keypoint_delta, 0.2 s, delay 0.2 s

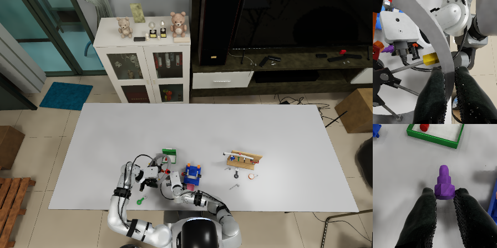R -69 1127 275, -20 64 74, 97 1 25, 18. L -142 935 195, 63 75 -19, 0 -25 -97, 10. Camera 1169, 0 87 49, 100 0 0

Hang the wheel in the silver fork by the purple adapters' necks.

R500500500518500505482500496 L542485508554434505555434484
